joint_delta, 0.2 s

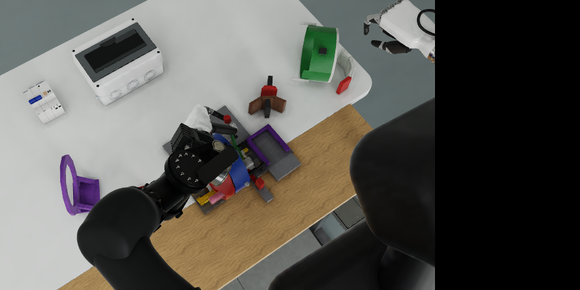R joints 67 -81 -24 98 -77 -43 -3, 435 -397 264, 31 60 -74, 78 29 56, 19, tips -110 117 151, -123 162 166, -106 114 121, -122 112 104, -143 110 95. L joints -89 7 18 -78 5 29 25, 446 -41 205, 3 -90 -44, 92 20 -33, 15, tips 48 118 186, 51 169 197, 52 125 145, 71 130 131, 93 133 126. Camera 27 244 1173, 36 -22 -91, -52 -85 0

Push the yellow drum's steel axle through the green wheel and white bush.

R500500500500500500500505t500501500i500500500 L501514503487503500495485t500500500
